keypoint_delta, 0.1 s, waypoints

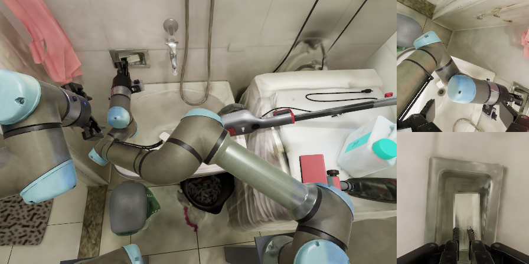R -288 660 707, -10 3 99, 9 100 -2, 13. L -268 510 332, -5 87 50, -40 -47 78, 87. Camera 757, 5 87 48, 100 -6 0

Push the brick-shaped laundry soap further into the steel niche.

R499502504502504500502496500 L500501500498496504502502497
